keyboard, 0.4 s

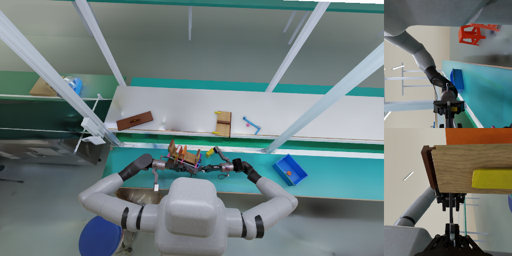R 66 993 262, -99 -12 -13, -11 99 -4, 6. L -15 984 258, 98 11 -15, -11 99 -3, 22. Camera 1196, 1 87 49, 100 -2 0

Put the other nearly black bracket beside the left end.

R> x6 L> d36 f4 s5 q1 x1
